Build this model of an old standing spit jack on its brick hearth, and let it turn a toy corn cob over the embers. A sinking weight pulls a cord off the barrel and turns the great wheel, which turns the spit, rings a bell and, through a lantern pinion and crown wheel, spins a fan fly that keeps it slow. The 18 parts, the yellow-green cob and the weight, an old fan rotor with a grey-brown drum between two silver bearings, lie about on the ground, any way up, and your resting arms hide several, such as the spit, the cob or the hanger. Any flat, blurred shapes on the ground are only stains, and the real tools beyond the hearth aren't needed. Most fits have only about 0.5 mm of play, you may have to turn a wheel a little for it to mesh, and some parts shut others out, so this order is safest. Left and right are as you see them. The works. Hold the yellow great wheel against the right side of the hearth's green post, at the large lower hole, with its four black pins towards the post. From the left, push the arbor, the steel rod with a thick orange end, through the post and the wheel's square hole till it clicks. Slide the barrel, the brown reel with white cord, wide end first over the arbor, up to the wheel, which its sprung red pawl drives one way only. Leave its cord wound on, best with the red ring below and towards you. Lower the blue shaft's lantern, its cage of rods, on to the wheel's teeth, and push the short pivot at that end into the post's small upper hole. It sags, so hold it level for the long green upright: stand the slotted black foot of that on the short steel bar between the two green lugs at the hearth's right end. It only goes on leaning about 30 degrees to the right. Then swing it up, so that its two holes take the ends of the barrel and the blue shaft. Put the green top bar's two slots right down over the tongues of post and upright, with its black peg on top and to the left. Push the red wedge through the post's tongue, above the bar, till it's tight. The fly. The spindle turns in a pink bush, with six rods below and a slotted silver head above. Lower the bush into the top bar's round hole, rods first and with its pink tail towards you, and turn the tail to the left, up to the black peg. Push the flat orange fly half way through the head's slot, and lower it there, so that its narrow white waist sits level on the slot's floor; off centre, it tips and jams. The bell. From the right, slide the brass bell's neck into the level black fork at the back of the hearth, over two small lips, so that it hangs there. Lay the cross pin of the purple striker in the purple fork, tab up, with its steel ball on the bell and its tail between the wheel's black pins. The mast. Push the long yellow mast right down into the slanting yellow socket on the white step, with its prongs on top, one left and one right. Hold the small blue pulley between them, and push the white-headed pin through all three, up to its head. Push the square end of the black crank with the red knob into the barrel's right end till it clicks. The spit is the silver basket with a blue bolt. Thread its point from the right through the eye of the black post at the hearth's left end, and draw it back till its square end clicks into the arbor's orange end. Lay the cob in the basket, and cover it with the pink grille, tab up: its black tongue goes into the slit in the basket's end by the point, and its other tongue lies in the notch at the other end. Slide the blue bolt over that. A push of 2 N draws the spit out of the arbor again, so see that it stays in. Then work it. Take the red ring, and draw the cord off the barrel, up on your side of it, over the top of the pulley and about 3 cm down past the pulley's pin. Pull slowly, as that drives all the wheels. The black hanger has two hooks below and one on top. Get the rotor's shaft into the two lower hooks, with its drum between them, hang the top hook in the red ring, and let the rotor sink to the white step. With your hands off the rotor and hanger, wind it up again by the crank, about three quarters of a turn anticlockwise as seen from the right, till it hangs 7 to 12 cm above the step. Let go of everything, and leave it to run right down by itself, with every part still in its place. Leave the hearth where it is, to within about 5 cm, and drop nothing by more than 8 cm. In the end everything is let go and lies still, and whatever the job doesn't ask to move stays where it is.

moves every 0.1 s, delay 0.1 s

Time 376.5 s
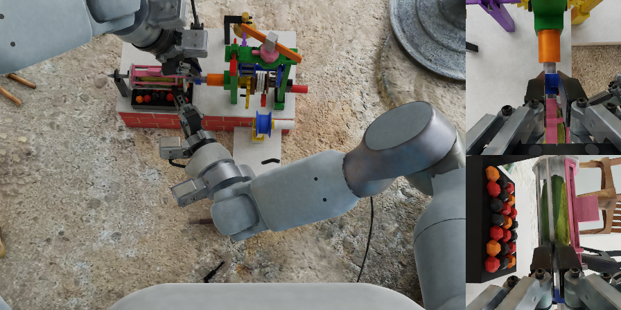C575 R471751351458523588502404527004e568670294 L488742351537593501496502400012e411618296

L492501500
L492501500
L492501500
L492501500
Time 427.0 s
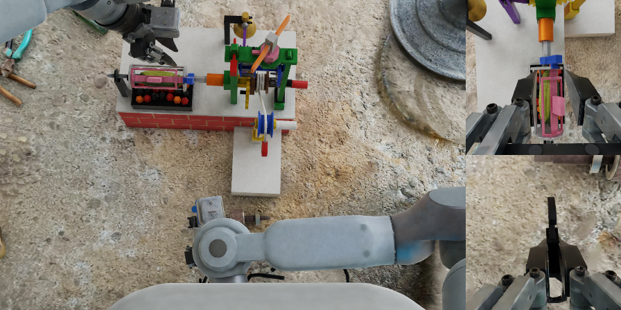C575 R486779268481598503596518520010e589688270 L479724351537593501496502400027e401609289

R502489520511483502491
R502489520511484502491
R502489520512484503491
R504490519512484503491
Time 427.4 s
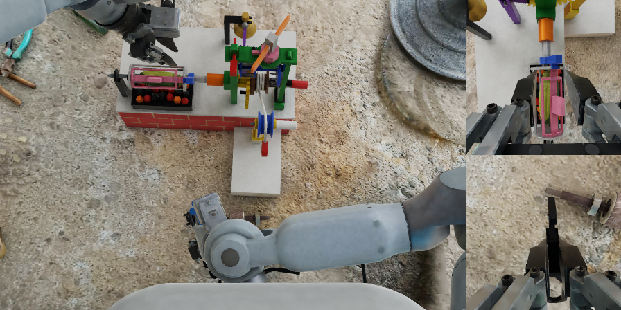C575 R486775276475596514588517545010e593681276 L479724351537593501496502400027e401609289

R504491518512485503491
R504491518512485503491
R505492516512485503491
R506492516512485503491
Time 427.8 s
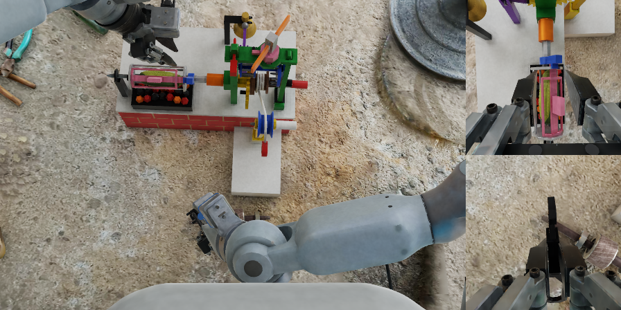C575 R487772284464590526573510567010e599674279 L479724351537593501496502400027e401609289

R506494515512485503491e518486500
R506494516512486503491e517486498
R507496513512487503491
R507496513513487503491
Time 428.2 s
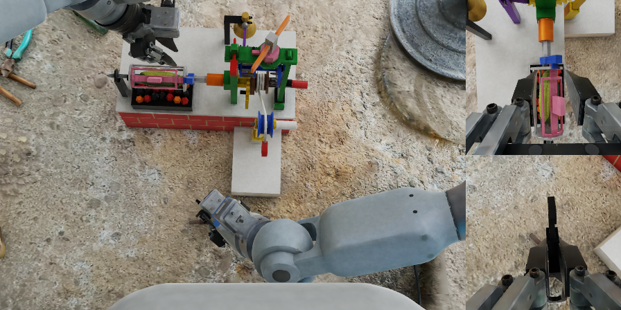C575 R488769290454583532559502580010e605669279 L479724351537593501496502400027e401609289

R508498510513487503491
R509500510514487503491
R509502508514487502491
R510503506514488502491
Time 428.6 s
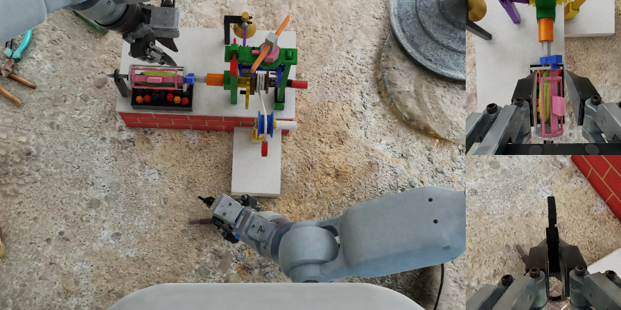C575 R490768293441571538541486590010e609664280 L479724351537593501496502400027e401609289

R510504504514488503491
R511506502514488502491
R511507501514489502491e506501493
R511506501515489502491e506502493
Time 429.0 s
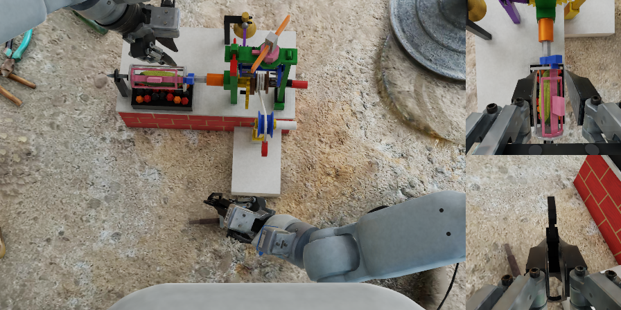C575 R492768294430558540526468591010e611663279 L479724351537593501496502400027e401609289

R512508497514489502491
R511509496515489502491
R511510495515489501491
R511512492515489501491
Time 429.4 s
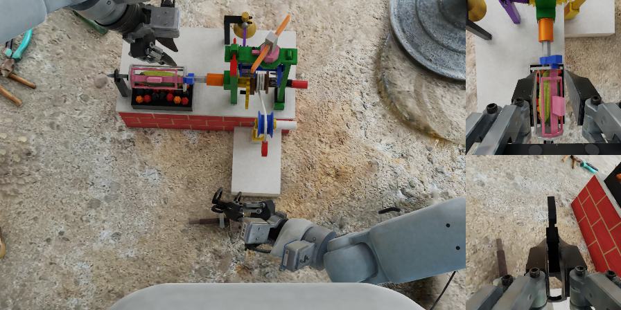C575 R495770292421548539514452586010e611665277 L479724351537593501496502400027e401609289

R510511491515490501491
R511513489516490501491
R509511489514491501491e496513492
R509511491512493500491e497511492
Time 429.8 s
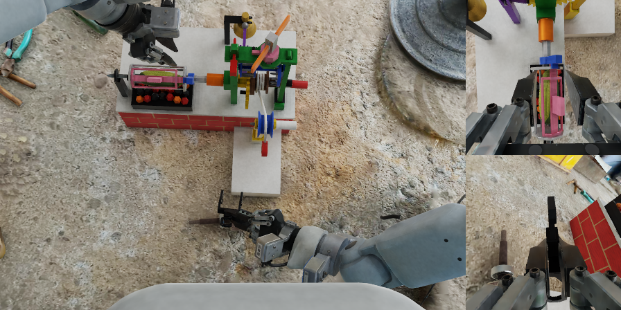C575 R497773287414536536503434575010e609669276 L479724351537593501496502400027e401609289

R507507495510494501491
R504505499506497500491
R504505499504498500491
R503503496506496501491
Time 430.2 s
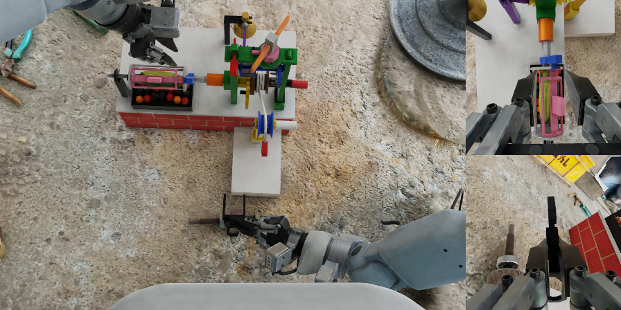C575 R499775285411531533499426567010e607672274 L479724351537593501496502400027e401609289

R504505495507495500491
R505506496507496500491
R504505497506497500491
R503504499503498500491
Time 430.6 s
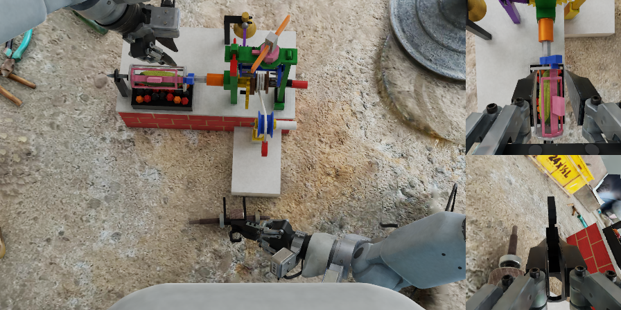C575 R500776283409527531497421561010e606674274 L479724351537593501496502400027e401609289

R502501501
R500500502
R500500502
R500500502
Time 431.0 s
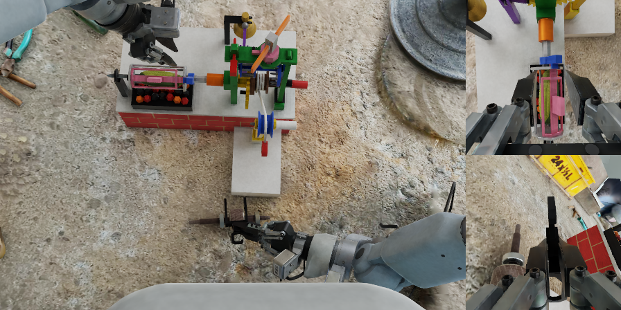C575 R501777283409527530496420560010e605675274 L479724351537593501496502400027e401609289

R500499502
R500499502
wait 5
R501506501
R501511501
R501511499
R501510499
R501509500
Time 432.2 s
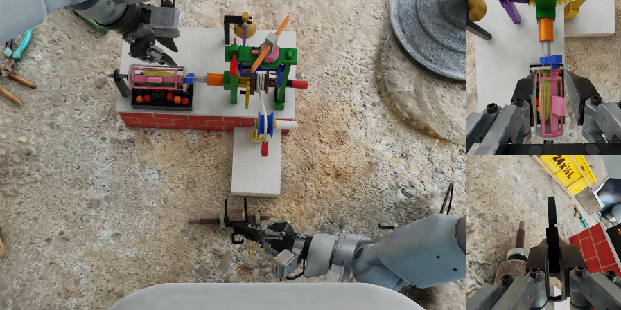C575 R501780283409527530496420560010e604677273 L479724351537593501496502400027e401609289

R500509500500501499491
R500506500
R500506499
R500508500
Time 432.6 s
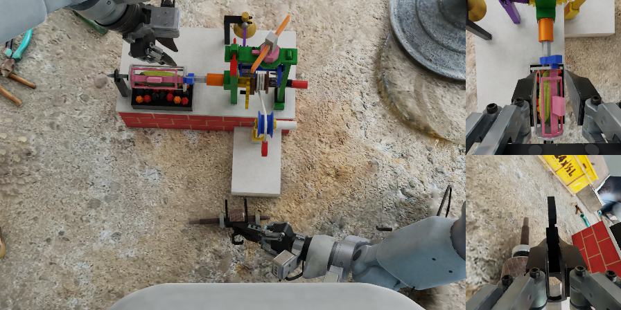C575 R501783283409528531496420560010e602679272 L479724351537593501496502400027e401609289

R500509500
R500506500
R501503500
hold
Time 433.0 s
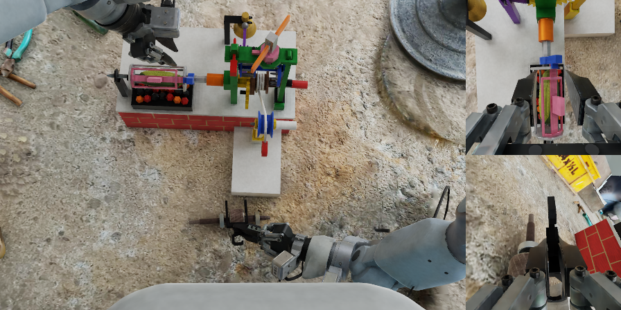C575 R501785283409528531496420560010e601680271 L479724351537593501496502400027e401609289

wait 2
R500504499
R500507499
R500507499
R500506499500499499491
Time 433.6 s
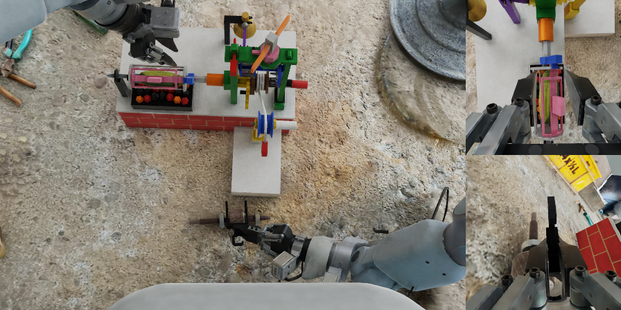C575 R501787283409528531496420560010e600682271 L479724351537593501496502400027e401609289

R500507499
R500506498
R500506495
R500505494
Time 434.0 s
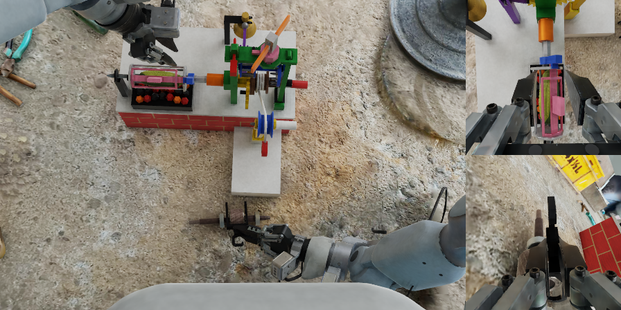C575 R501789283409528530495420560010e599683270 L479724351537593501496502400027e401609289

R500505494
R501503493
R500502492
R500501493
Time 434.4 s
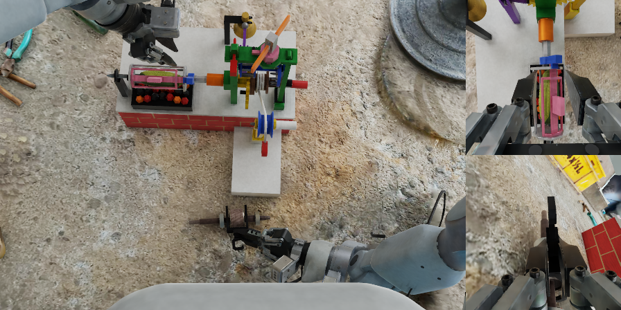C575 R501790281409528530495420560010e599683269 L479724351537593501496502400027e401609289

R500499492497499499491
R500496492495499499491
R501496496496500500491
R500494499494500500491
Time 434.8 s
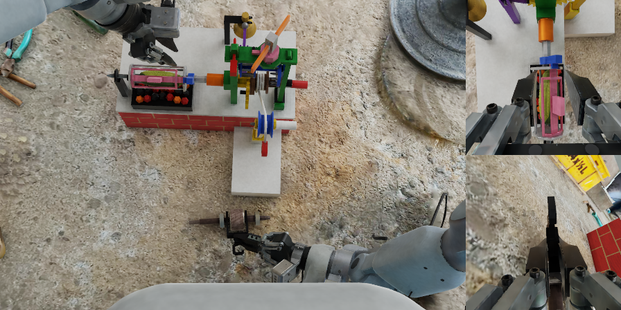C575 R501789279409530529495423564010e600682270 L479724351537593501496502400027e401609289

R500494499491500500491
R500493500492500500491
R500494501491499500491
R500494503488499499491
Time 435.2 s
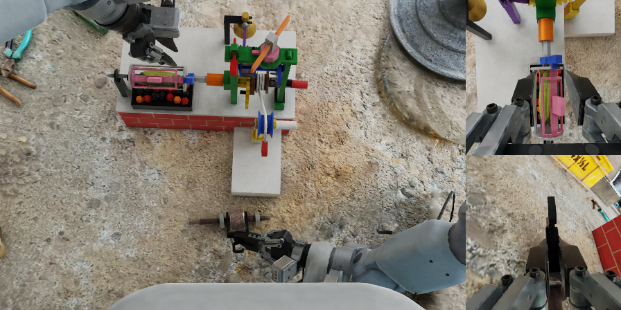C575 R501787278409535524494434575010e603678272 L479724351537593501496502400027e401609289

R500494505490499499491
R499493504490500500491e509489504
R499494504488500500491e509489503
R499494506490500500491
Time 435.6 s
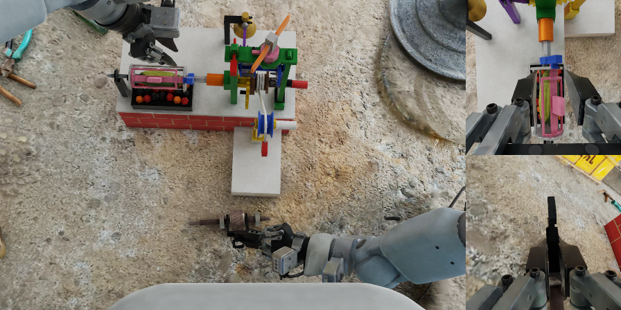C575 R502786279410539518493446584010e605674275 L479724351537593501496502400027e401609289

R499493507491500500491
R499494506489500500491
R500494506491499500491
R500495506491499500491
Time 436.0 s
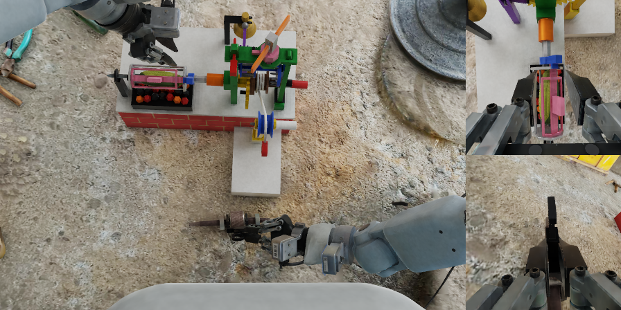C575 R501784281410542512493458590010e606670277 L479724351537593501496502400027e401609289

R500496507489500499491
R499497507490500499491
R498496507490499500491e503495501
R499496507489499500491e504496500
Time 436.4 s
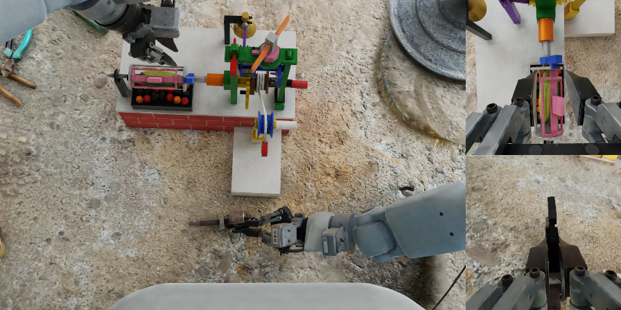C575 R501783282411545505492473596010e606667280 L479724351537593501496502400027e401609289

R501497510491500500491
R501498508491500500491
R500498508489500499491
R500498507491499499491e505499497
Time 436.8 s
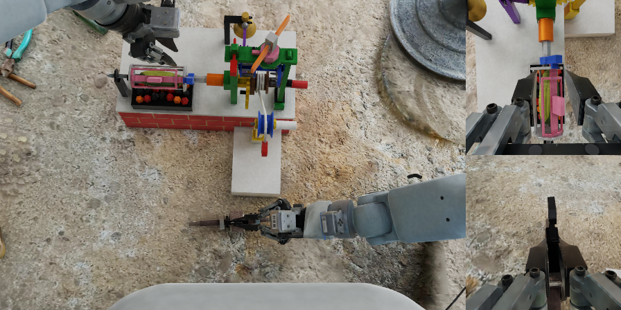C575 R501782285411546497492491599010e607666280 L479724351537593501496502400027e401609289

R500497507491499499491e506502493
R501498510489501500491
R500498509491500500491
R500499506496500500491
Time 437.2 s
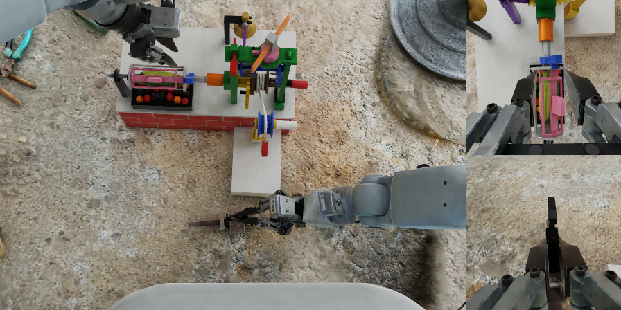C575 R501782287411546491492504600010e607666280 L479724351537593501496502400027e401609289

R500499504e504502495
R500499503e505502494
R500499502
hold
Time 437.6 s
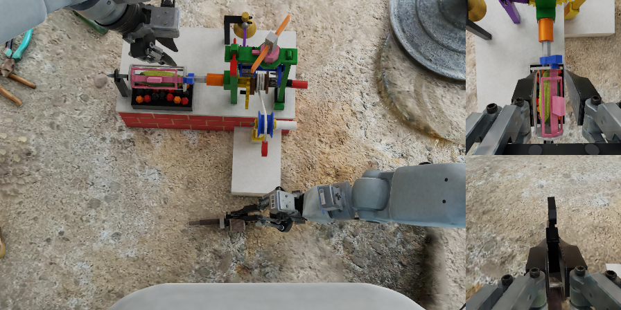C575 R501781287411546491492504600010e608666279 L479724351537593501496502400027e401609289

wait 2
R500494501
R500489501
R499485501
R496482501e513495491
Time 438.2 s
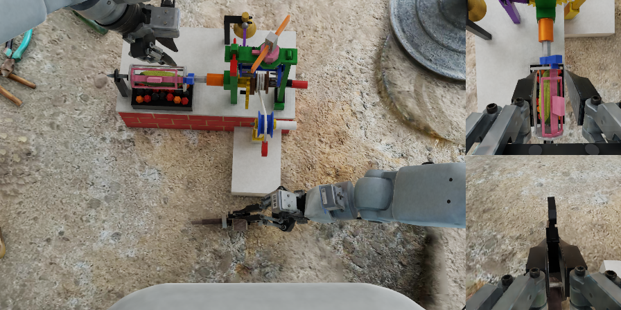C575 R502779288412547491492504600010e611665278 L479724351537593501496502400027e401609289

R496482500e515497488
R495482501
R494486499
R495491499
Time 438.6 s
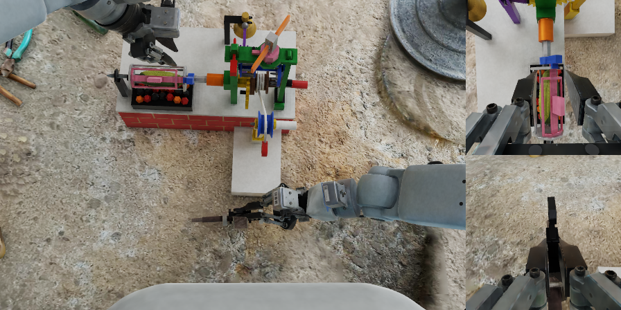C575 R502775287412547491493505600010e614663276 L479724351537593501496502400027e401609289

R496494501
R496495501
R496495501
R496495501
R496495501
R496495501
R496495501
R497496500
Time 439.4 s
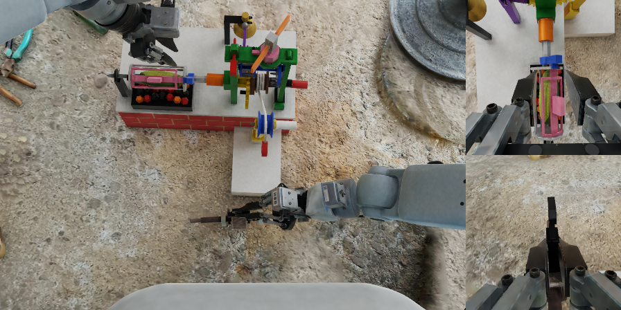C575 R501774288412546491492504600010e614663276 L479724351537593501496502400027e401609289

R498498500
hold
hold
hold
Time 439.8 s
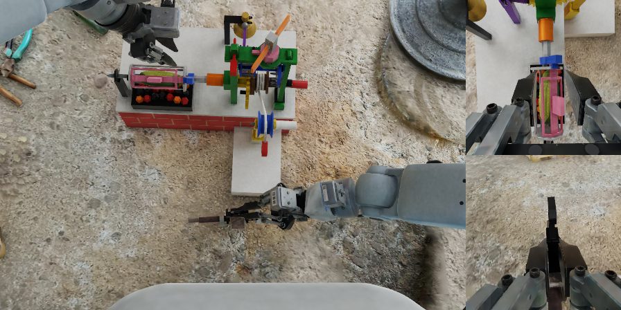C575 R501773287412546491492504600010e616661275 L479724351537593501496502400027e401609289

hold
R502484503500501500491
R503469506501503500491
R505461514501509500491
R506463518500513500491e528482477
R507464519500514501491e527485473
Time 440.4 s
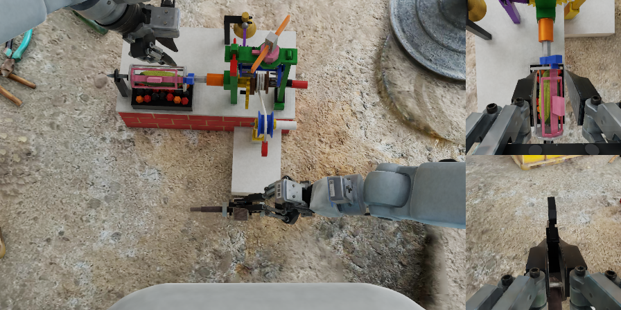C575 R504760294412547503506504600010e624654271 L479724351537593501496502400027e401609289

R507464520501514501491
R506466520500513501491
R506467522500512501491
R504475523501509501491
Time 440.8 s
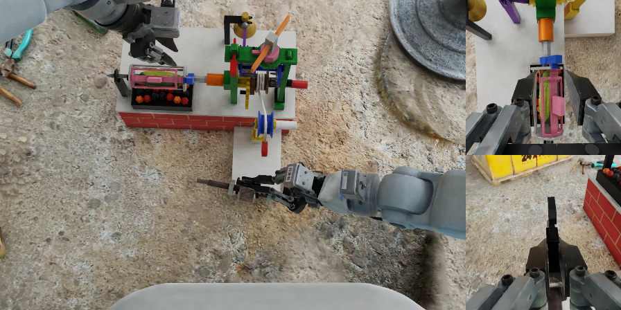C575 R506749302413546518522504597010e630649265 L479724351537593501496502400027e401609289

R502484519501505501491
R502492515
R502495510
R503498510
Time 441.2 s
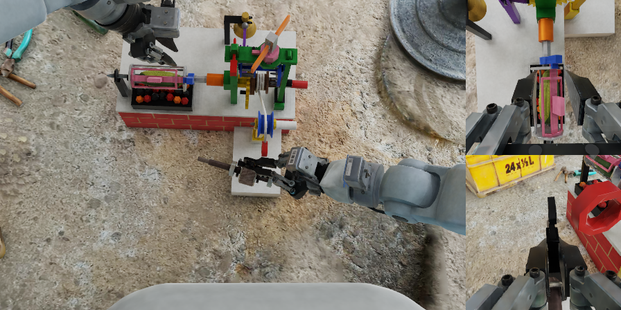C575 R506745308413545522526504596010e632647264 L479724351537593501496502400027e401609289

R503499510
R502499511
R501498510
R502499509e501502498
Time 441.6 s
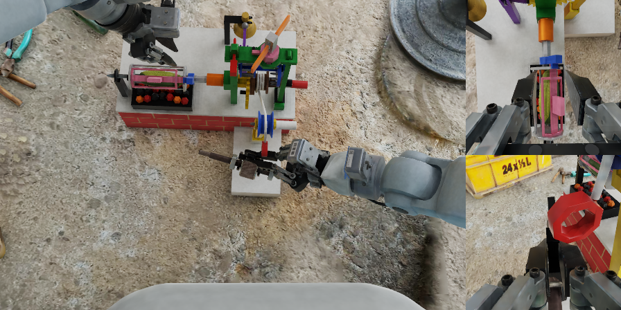C575 R507744311413545522526504596010e631647264 L479724351537593501496502400027e401609289

R502499510e501502497
R502500508
R503501504
R502502501
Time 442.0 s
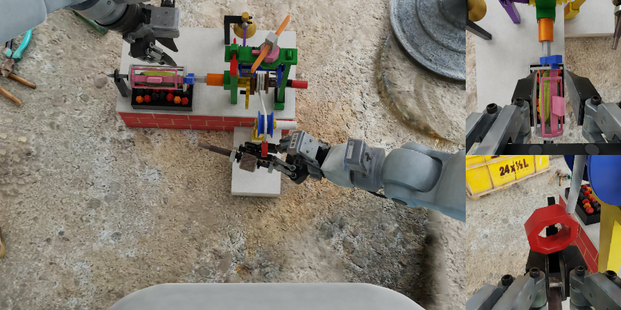C575 R507743314413545522526503596010e631647264 L479724351537593501496502400027e401609289

R501502500
R501502501
hold
hold
R502501500
R502501500
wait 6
R500497498499501500491
R502494496
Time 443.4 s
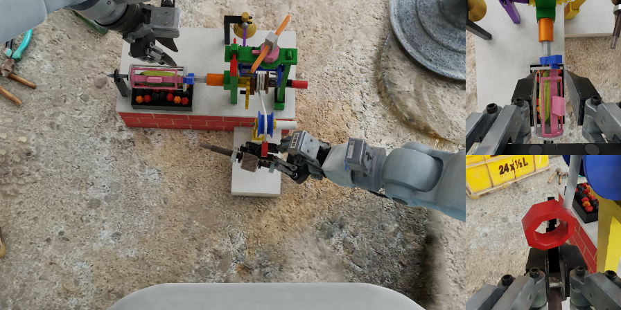C575 R508743314414546522527504596010e632647264 L479724351537593501496502400027e401609289

R501494497
R500497500
R503499500
R507499499
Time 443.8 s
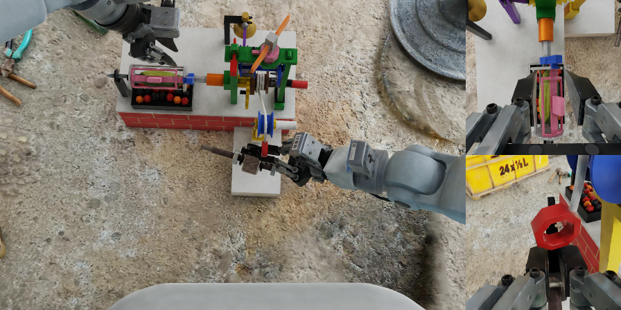C575 R509742313414546523528504596010e633646262 L479724351537593501496502400027e401609289

R509499497
R508499496
R507500497
R507501498
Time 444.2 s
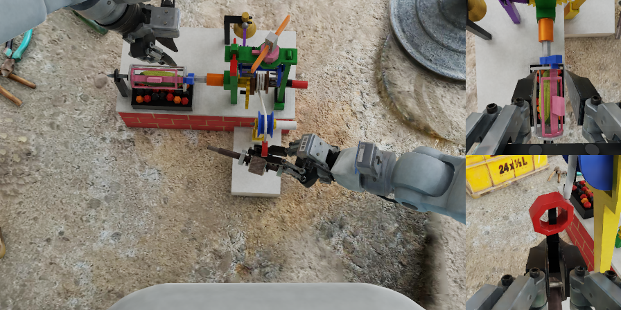C575 R512742312414545523528504596010e634645261 L479724351537593501496502400027e401609289

R504503500
R503506502
R501507502
R500507501
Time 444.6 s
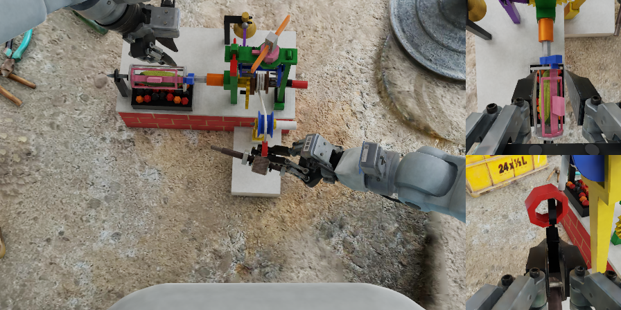C575 R513743313414545523528504596010e634645261 L479724351537593501496502400027e401609289

R500507502
R501506502
R501506502
R501507502
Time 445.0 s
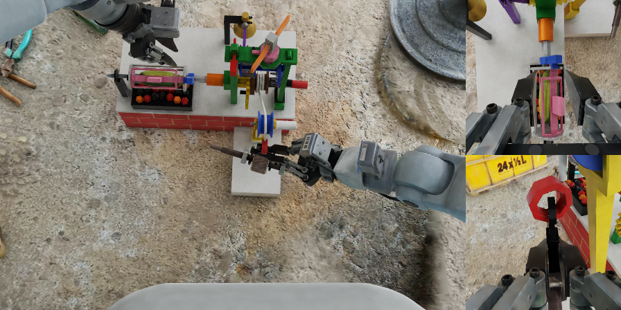C575 R512745314414545523527504596010e633647262 L479724351537593501496502400027e401609289

R501509502
R502510502
R502510501
R502510501
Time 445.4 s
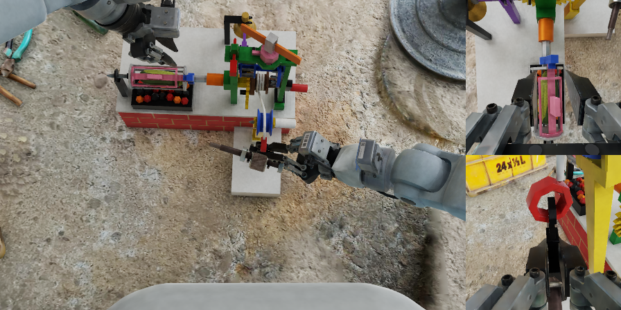C575 R512747315413544523527504596010e632648263 L479724351537593501496502400027e401609289

R502508499
R503506499
R502505498
R502504499
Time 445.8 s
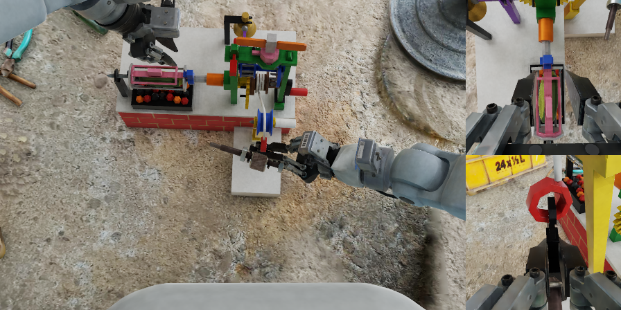C575 R512748315414545523527504596010e631648263 L479724351537593501496502400027e401609289

R502504499
R502504499
R501503499
R501503498
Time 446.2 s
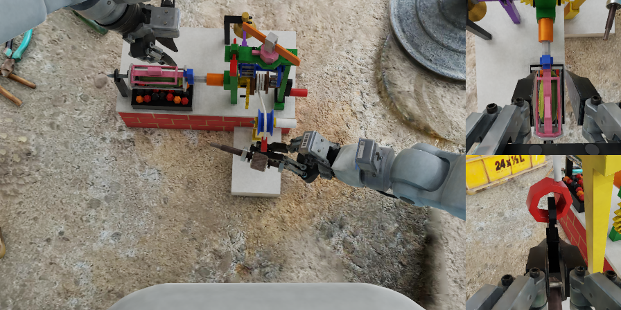C575 R512748315414545523527504596010e631648263 L479724351537593501496502400027e401609289

R501503498
R501503498
R501503498
R501503498
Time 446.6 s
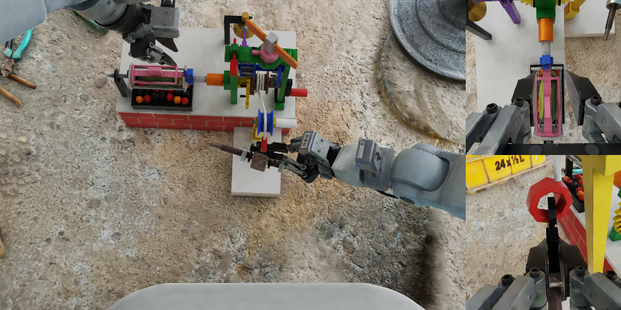C575 R512748315414545523527504596010e631648263 L479724351537593501496502400027e401609289

R501503499
R501502499
hold
hold
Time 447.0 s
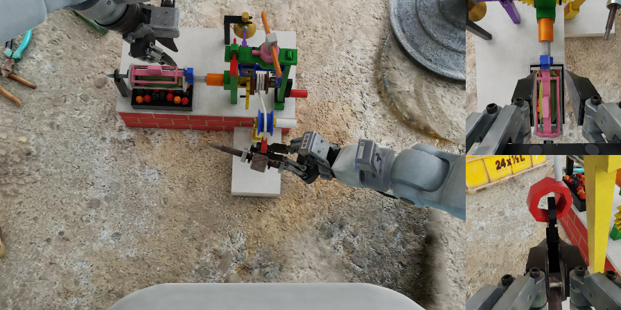C575 R512748315414545523527504596010e631648263 L479724351537593501496502400027e401609289

hold
hold
hold
hold
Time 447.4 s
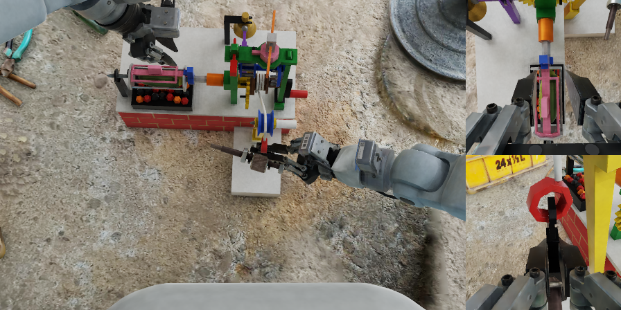C575 R512748315414545523527504596010e631648263 L479724351537593501496502400027e401609289

hold
hold
hold
hold
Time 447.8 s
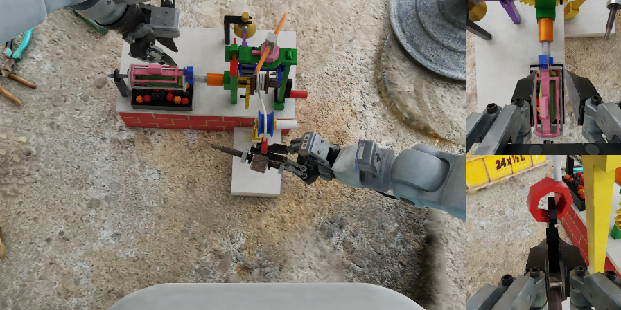C575 R513749315414545523527504596010e631648263 L479724351537593501496502400027e401609289

hold
hold
hold
hold
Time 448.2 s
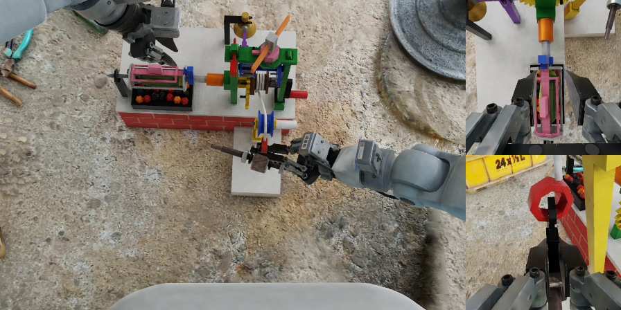C575 R513749315414545523527504596010e631648263 L479724351537593501496502400027e401609289

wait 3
R500500500500501500530
R500500500500501500530
R500500500500500499525
R500502499500500499509
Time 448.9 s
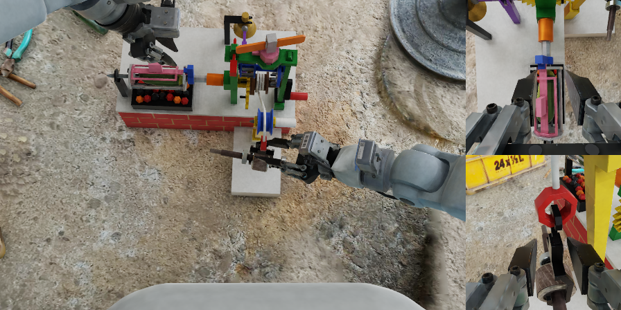C575 R512748315414545523528504596037e632648263 L479724351537593501496502400027e401609289

hold
R501502499
R501502499
R500502499
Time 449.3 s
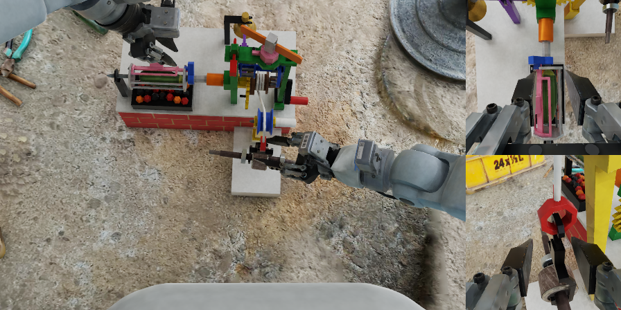C575 R512748315414545524528503596038e632648263 L479724351537593501496502400027e401609289

R500502499
R501502499
R507498496
R514495494
